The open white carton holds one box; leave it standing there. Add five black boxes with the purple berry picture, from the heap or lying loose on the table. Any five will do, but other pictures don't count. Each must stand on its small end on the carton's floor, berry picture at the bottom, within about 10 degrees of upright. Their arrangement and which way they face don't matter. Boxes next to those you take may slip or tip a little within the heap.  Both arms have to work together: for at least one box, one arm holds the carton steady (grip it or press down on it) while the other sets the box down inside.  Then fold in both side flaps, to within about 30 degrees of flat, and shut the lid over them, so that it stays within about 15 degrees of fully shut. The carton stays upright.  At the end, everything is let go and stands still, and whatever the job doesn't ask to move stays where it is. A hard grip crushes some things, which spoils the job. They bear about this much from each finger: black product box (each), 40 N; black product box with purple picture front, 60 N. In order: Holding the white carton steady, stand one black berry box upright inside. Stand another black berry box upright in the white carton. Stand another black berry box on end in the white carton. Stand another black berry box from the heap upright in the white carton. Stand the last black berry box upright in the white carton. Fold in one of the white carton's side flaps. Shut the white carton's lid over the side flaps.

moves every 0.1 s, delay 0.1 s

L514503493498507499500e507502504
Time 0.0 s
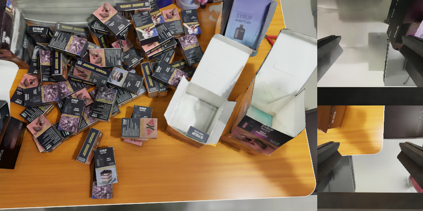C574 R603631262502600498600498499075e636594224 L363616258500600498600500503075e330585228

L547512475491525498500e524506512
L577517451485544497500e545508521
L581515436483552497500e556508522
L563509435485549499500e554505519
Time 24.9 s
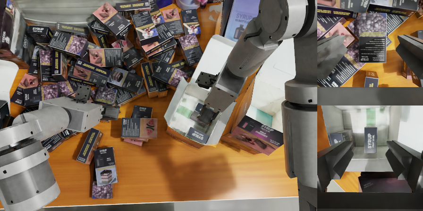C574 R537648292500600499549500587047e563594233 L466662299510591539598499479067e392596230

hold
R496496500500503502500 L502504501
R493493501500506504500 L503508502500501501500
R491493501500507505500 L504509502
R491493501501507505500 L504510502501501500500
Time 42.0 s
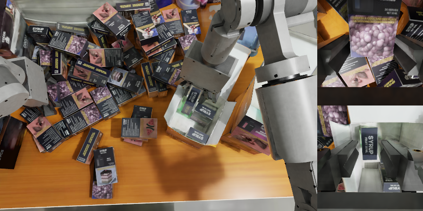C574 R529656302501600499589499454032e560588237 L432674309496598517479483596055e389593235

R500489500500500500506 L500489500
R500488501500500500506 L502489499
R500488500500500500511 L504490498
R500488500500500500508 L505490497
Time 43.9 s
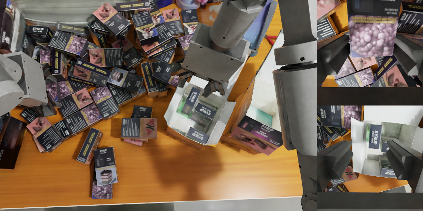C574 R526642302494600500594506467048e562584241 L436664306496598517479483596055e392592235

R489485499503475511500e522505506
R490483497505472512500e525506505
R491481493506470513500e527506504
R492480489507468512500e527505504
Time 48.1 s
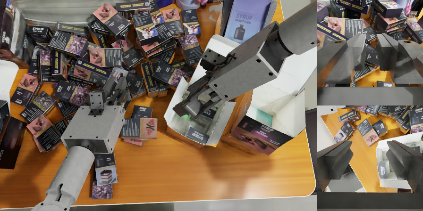C574 R518622288454589492553534578048e590589244 L485646308522551583597483484013e390599228

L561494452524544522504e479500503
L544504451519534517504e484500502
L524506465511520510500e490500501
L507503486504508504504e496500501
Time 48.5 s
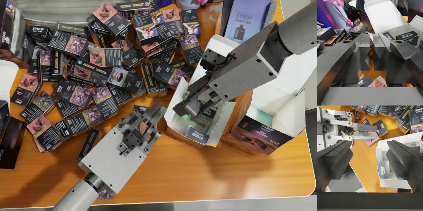C574 R518622288454589492553534578048e590589244 L507644289558535574571523434003e383599229

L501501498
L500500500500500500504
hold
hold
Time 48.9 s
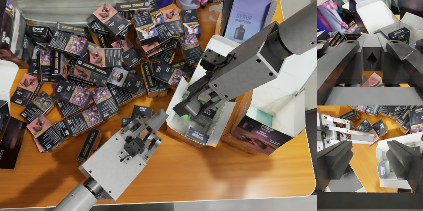C574 R518622288454589492553534578048e590589244 L508644287560535572568526431000e381598229

L500500500500500500540
L500500500500500500540
L500500500500500500540
L500500500500500500535
L500500500500500500522
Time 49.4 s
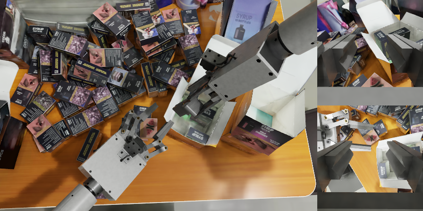C574 R518622288454589492553534578048e590589244 L508644287560535572568526431046e381598229

L500500500500500500511
hold
hold
hold
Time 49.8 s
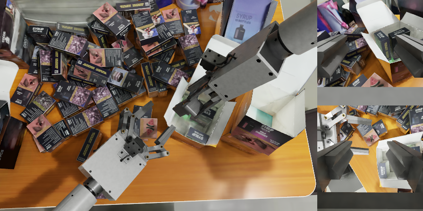C574 R518622288454589492553534578048e590589244 L508644287560535572568526431062e382598230

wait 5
L497497508499497499500e502500500
L486490530496489495500e505498502
L471481556492478489500e509494505
L455477572488469484500e514492507
L440480576484462480500e516490508
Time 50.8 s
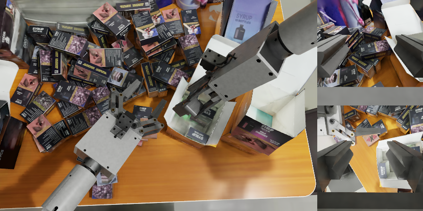C574 R518622288454589492553534578048e590589244 L499639305545536581585511448062e384597231

L430488566480458476500e519488508
L424501549476455474500e520487508
L429516523474454473500e521487507
L441527497472455474500e522487507
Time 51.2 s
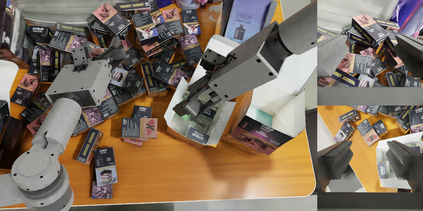C574 R518622288454589492553534578048e590589244 L469637331505556583594470514062e392592234

L458534473470459476500e521488505
L478534455470464478500e519489504
L493528447471470482500e517490503
L504521447475477486500e516491502
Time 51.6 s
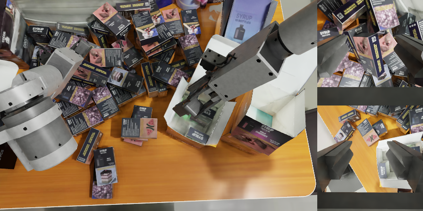C574 R518622288454589492553534578048e590589244 L452651319489588546554466577062e400588235

L508513456481483491500e512494501
L507506474489491495500e508495501
L503501491496497498500e502498501
hold
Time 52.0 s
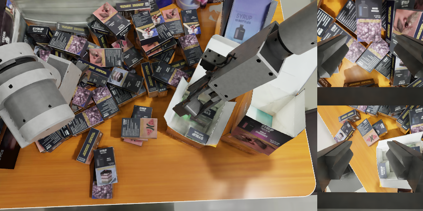C574 R518622288454589492553534578048e590589244 L454656303493597522533482593062e405585236

hold
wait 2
R498500499 L500505500
R496499499499500501500 L500510501
R496498499498500502500 L500511501
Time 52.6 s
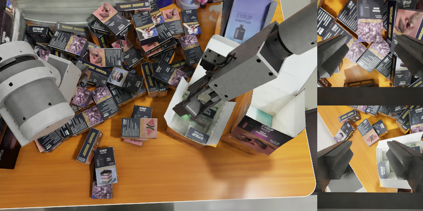C574 R518622288454588492553534578048e590589244 L454657303493597521532482593062e405585236

R497499499 L500511501
R496499499498500501500 L500511501e494497504
R496498499 L500511501e493496505
R496498499498500501500 L497511502
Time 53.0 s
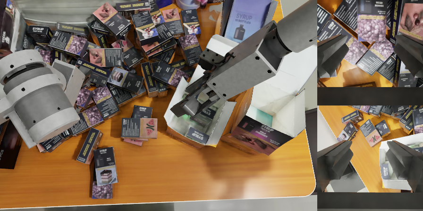C574 R517621287453587490552537577048e589589244 L454662303493598521533483593062e404585236

R496499499498500502500 L499511502
R496498499498500502500 L500511501
R496498499e491499499 L500511501
R496499499498500501500e491500499 L499511502
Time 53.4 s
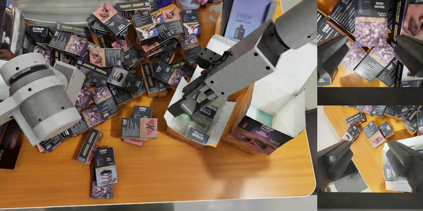C574 R515620287450586487551541576048e588588245 L454667305493597521532482593062e404585236

R496499499 L499511502e497496503
R497499499498500501500 L500511502e497496504
R496499499 L499511502
R496498499498500501500 L499510503
